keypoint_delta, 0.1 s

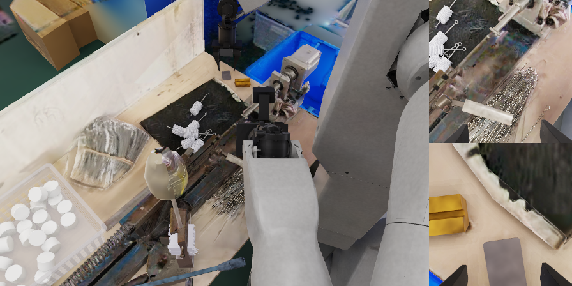R 43 888 942, 1 93 -35, -100 3 5, 50. L 95 643 464, 1 74 67, 100 0 -2, 51. Camera 893, 0 82 57, 100 0 0

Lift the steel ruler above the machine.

R504469497476493469472489498 L500500500505500500496500501
